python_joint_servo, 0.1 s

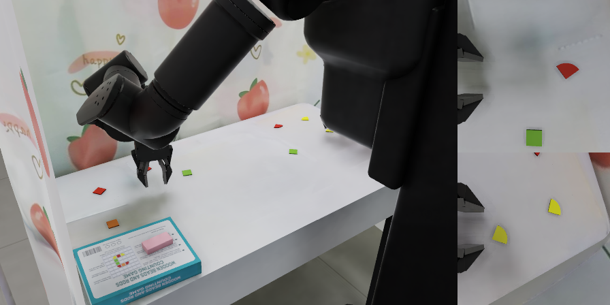R joints 10 0 -22 -116 -45 84 -42, 330 -329 51, 31 -16 -94, -42 -91 2, 41. L joints -25 36 -30 -87 75 88 34, 378 265 50, 5 -2 -100, -34 -94 1, 40. Camera -466 644 674, 69 -50 -52, -59 -81 0
right.servo_j([0.175, -0.001, -0.387, -2.027, -0.781, 1.465, -0.724])
right.gripper.move(0.041)
left.servo_j([-0.431, 0.624, -0.522, -1.511, 1.304, 1.541, 0.591])
left.gripper.move(0.040)

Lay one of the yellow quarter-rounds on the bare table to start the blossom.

right.servo_j([0.053, 0.000, -0.478, -1.856, -1.019, 1.498, -0.983])
right.gripper.move(0.040)
left.servo_j([-0.562, 0.598, -0.640, -1.372, 1.259, 1.549, 0.507])
left.gripper.move(0.039)
